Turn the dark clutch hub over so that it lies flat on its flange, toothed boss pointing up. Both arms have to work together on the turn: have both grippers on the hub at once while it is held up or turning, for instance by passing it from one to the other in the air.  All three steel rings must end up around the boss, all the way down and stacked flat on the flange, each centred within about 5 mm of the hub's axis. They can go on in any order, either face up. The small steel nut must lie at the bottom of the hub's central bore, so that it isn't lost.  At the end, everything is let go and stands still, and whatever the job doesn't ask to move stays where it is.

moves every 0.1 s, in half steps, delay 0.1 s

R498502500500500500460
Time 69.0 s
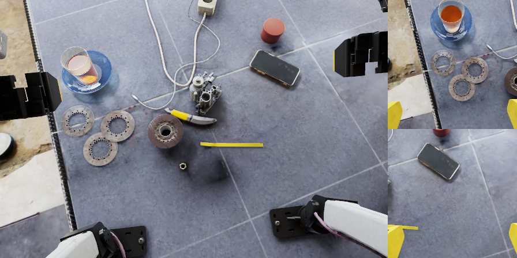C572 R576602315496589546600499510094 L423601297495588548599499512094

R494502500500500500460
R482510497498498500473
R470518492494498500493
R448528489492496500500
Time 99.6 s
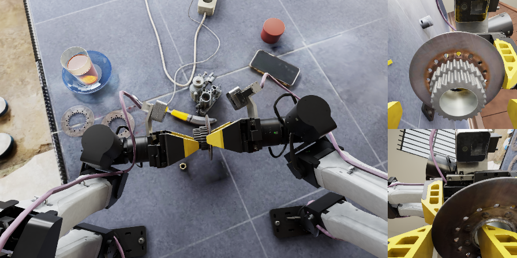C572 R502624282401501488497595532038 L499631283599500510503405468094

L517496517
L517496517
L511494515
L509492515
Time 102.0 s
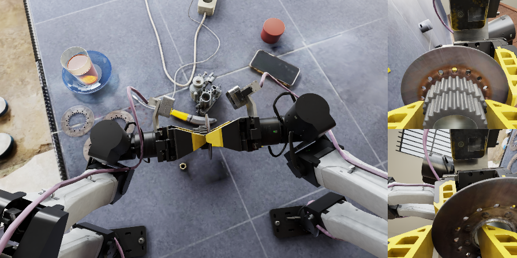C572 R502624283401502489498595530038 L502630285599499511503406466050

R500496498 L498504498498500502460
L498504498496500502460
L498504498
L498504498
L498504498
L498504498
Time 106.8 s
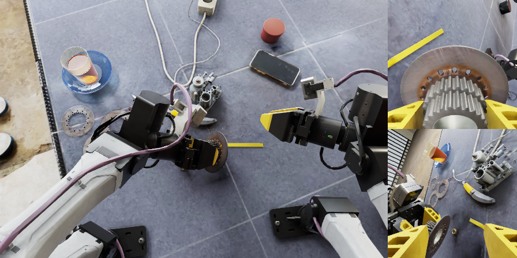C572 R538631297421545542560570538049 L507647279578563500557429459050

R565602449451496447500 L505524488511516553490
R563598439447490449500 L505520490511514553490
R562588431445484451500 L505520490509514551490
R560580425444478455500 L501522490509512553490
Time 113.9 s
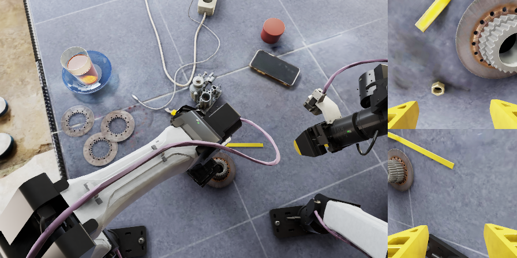C572 R562649286455589496582544537049 L494663276497600498569500428064

R497500490494502502500 L467482510504520492500
R497500490494502502500 L477488511504516492500
R497500490494502502500 L489494509506514492500
R497500490494502502500 L497494510506510492500
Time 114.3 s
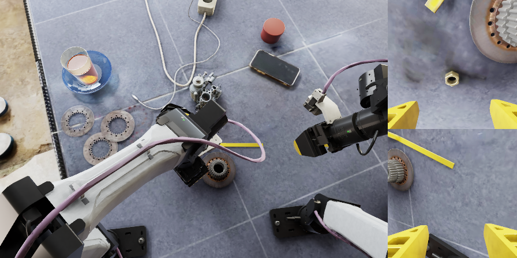C572 R562649286455589495582544536049 L489664276496600497564500423064

R497500490 L501496510507506490500
R498500492 L505496512507504490500
R498500496 L505498512507502490500
L507498510507502490500
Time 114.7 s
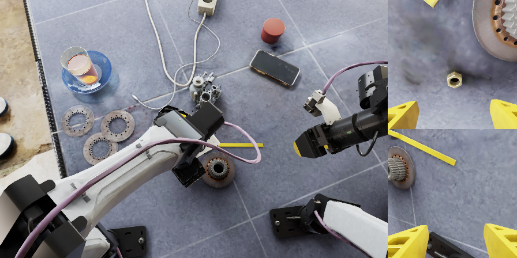C572 R562649285454589494582545535049 L488666276497600497562500422064

L507498510506502492500
L507494510504502492500
L507492510504502492500
L508490508504502492500
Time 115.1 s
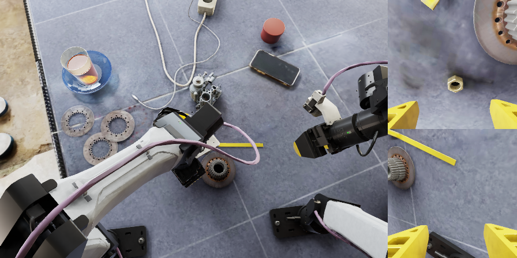C572 R562649285454589494582545535049 L488667276497600498562500421064

L506490508504502494500
L506490506504502494500
L504490506504502494500
L504490506502502494500
L504490506502502494500
L506490506502500494500
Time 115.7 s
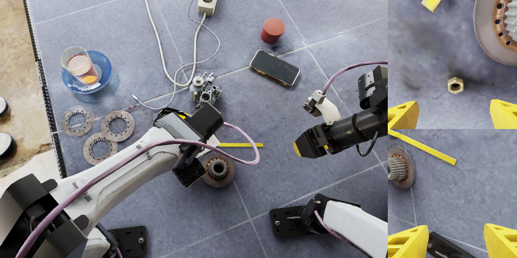C572 R562649285454589494582545535049 L488667277498600498562500421064

L506490506504500494500
L506490506504500494500
L506490506504500494500
L506490506502500494500
L504490506502500494500
L504490506502500494500
L504490504502500494500
L506490504502500494500
L506490504502500494500
L506490504502500494500
L506490504502500494500
L506490504502500494500
L504490504
L504490504
L504490502
L504494502
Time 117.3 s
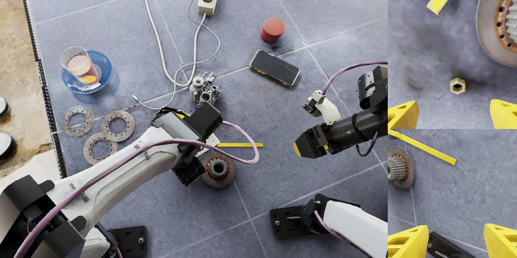C572 R562649285454589494582545535049 L488667277499600500562501422064

L504494502
L504494502
L504496500502502498471
L504496500502502498471
L504502498502502498484
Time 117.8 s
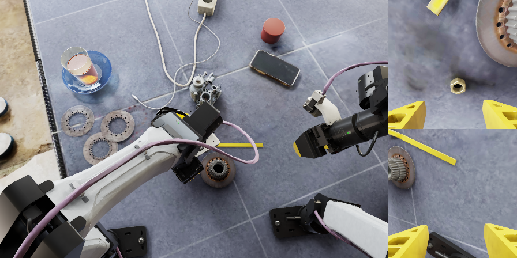C572 R562649285454589494582545535049 L489667277499600500562501422036

L504508496
L504516494
L504520496
L506520496
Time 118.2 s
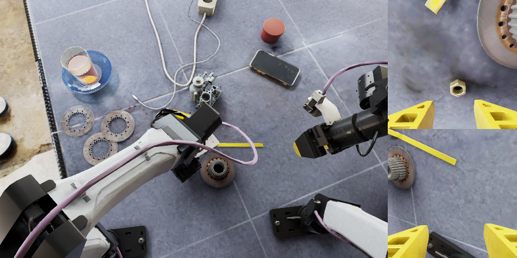C572 R562649285454589494582545535049 L488669277499600500562501422035

L508522498
L506520498
L506522498
L504524496
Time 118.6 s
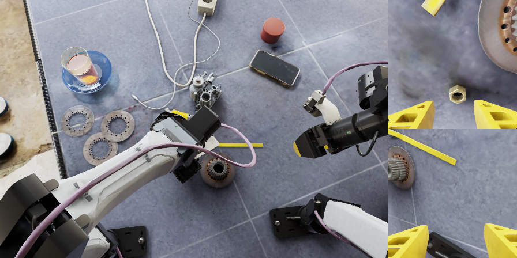C572 R562649285454589494582545535049 L489670277500600502562501421035

L504524496
L502520496
L504518496
L502514494
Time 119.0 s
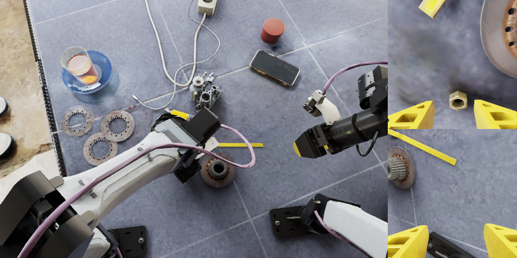C572 R562649285454589494582545535049 L489672278501600502562501421035

L502514494
L500514492
L500512494
L500512492
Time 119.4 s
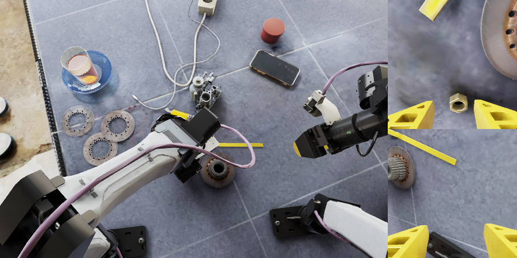C572 R562649285454589494582545535049 L489672278501600502562501421035

L500512492
L500512492
L500512494
L500512494
L500510494
L500506496
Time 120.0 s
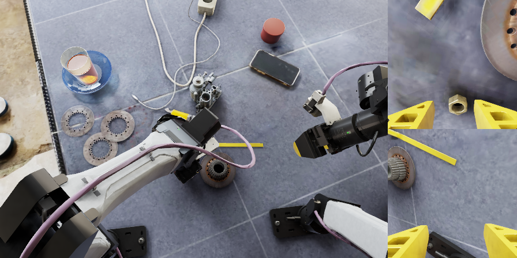C572 R562649285454589494582545535049 L489673277500600501562501421035

L500506496
L500506496
L500506496
L500506496
L500506496
L500504496
hold
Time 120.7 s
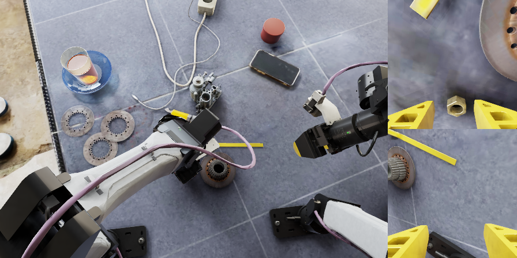C572 R562649285454589494582545535049 L489674277500600501561501421035

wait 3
L500500500498500500495
L500500500500500500495
L500500500500500500490
L500500500500500500490
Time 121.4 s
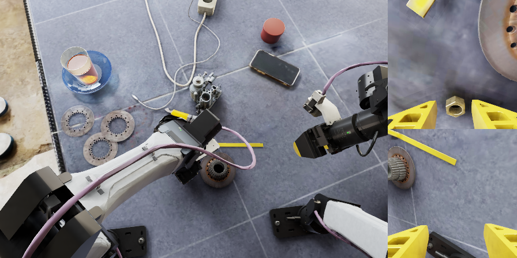C572 R562649285454589494582545535049 L489674277500600501561501421028

L500500500500500500490
L500500500500500500490
L500500500500500500490
L500500500500500500492
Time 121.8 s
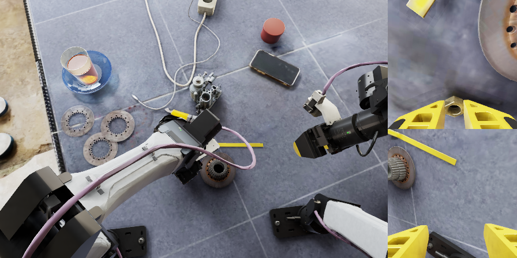C572 R562649285454589494582545535049 L489674277500600501561501421015

L500500500500500500493
L500500500500500500495
L500500500500500500495
L500500500500500500505
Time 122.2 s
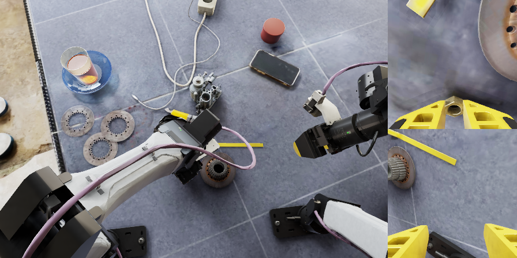C572 R562649285454589494582545535049 L489674277500600501561501421015

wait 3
L500498500
hold
L500490500
L500482500
L500462500
L500440500
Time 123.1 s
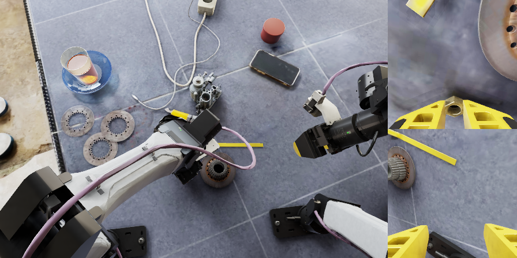C572 R562649285454589494582545535049 L488674276499600500561501421015

L510420503
L516408505
L528416499
L536432494
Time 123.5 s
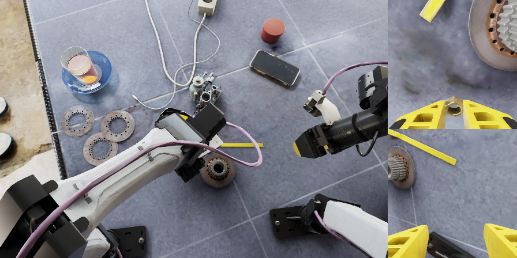C572 R562649285454589494582545535049 L492664277500600501561501421015

L555452489
L567468490
L571484490
L562490493498494502500
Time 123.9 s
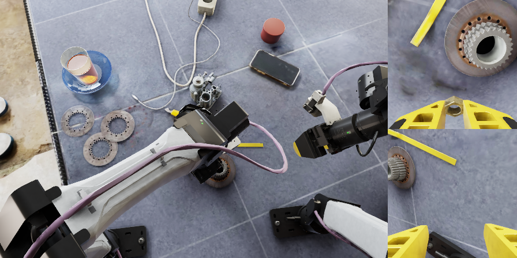C572 R562649285454589494582545535049 L503659276500600501559501419015

L548488497498494500500
L540490500500494500500
L534492500
L530494500
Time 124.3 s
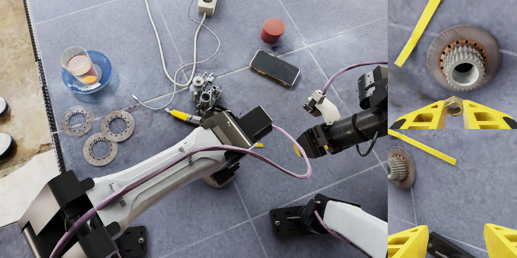C572 R562649285454589494582545535049 L510659275500600501560501420015

L520494499
L514496503
L512500503
L512502503
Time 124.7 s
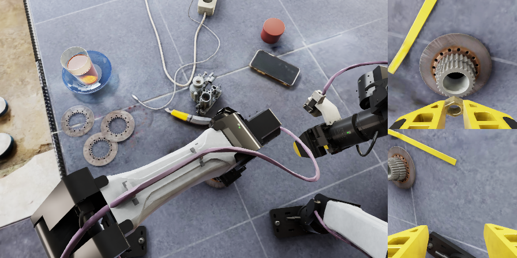C572 R562649285454589494582545535049 L512660274499600500561501421015

L512504505
L512504507
L510504507
L508504504
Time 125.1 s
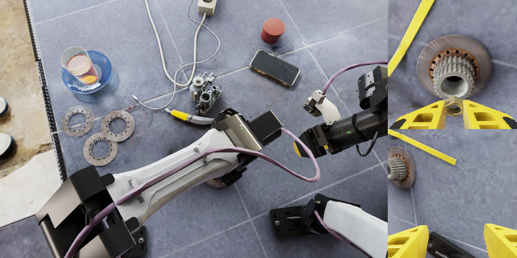C572 R562649285454589494582545535049 L513661274499600500561501421015

L504502504
L502502502
hold
hold
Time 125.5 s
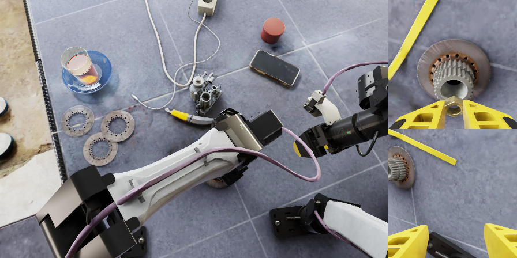C572 R562649285454589494582545535049 L513661275500600501561501421015

hold
L500504500
L498506500
L498512498
L498514498
L498516498
L500516500
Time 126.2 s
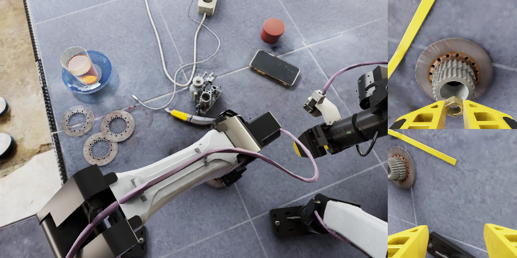C572 R562649285454589494582545535049 L513664274499600500561501421015

L502518500
L504516502
L504514502
L504510502
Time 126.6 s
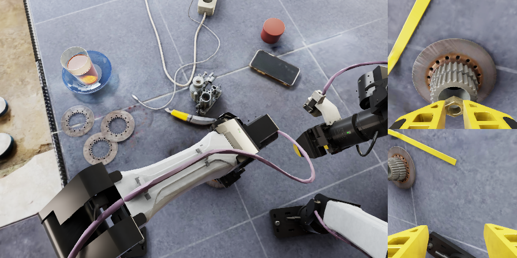C572 R562649285454589494582545535049 L513666274499600500561501421015

L502504502
L502502502
hold
hold
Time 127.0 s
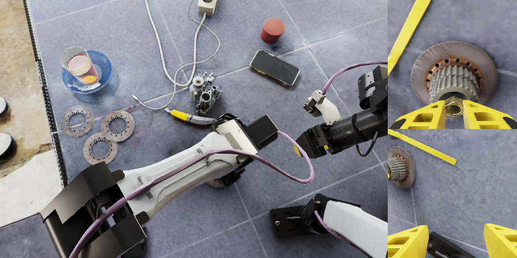C572 R562649285454589494582545535049 L513667274500600501561501421015

hold
L500500500498500500514
L500500500498500500509
L500500500500500500505
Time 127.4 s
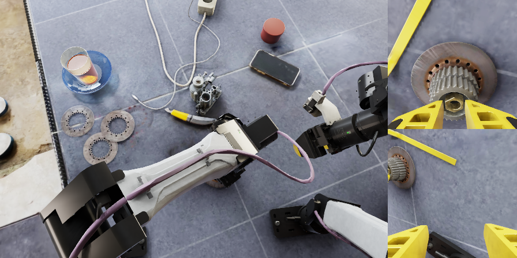C572 R562649285454589494582545535049 L513667274500600501561501421026

hold
hold
hold
hold
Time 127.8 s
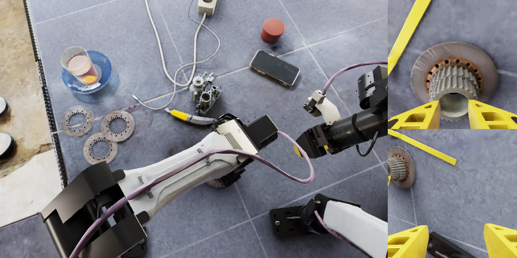C572 R562649285454589494582545535049 L513667274500600500561501421025

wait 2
L500496500
L500494500
L498482500
L496470502
L482458505
L471446511500502498500
L453446520502506496500
L436450527502508494500
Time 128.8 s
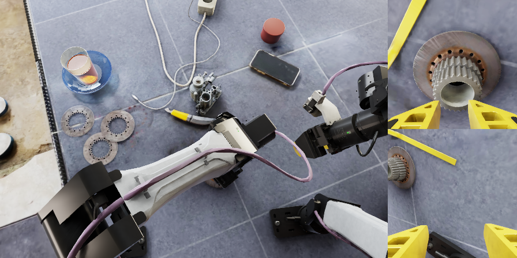C572 R562649285454589494582545535049 L509664275498600499561501421025

L421464526502512496500
L411478521500516498500
L411484519500518498500
L413484521502520498500
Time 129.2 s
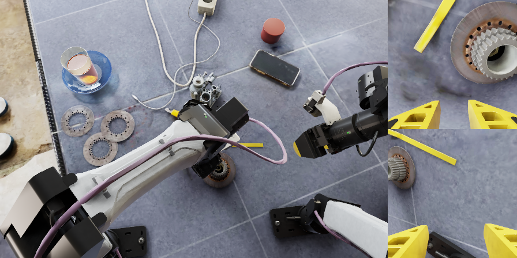C572 R562649285454589494582545535049 L495662279498600499560500420025

L417482524502520496500
L419484526504522496500
L418484528504522496500
L419486526504522496500
